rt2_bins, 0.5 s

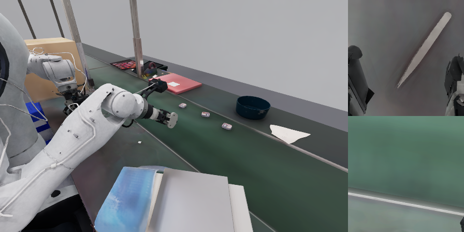R 460 -256 134, 81 10 -58, 14 -99 3, 120. L 220 65 59, 1 -41 -91, -100 -2 0, 76. Camera 107 -687 484, 58 62 -53, 73 -68 1

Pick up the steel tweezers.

0 128 128 128 128 128 128 0 125 130 122 131 129 101 179
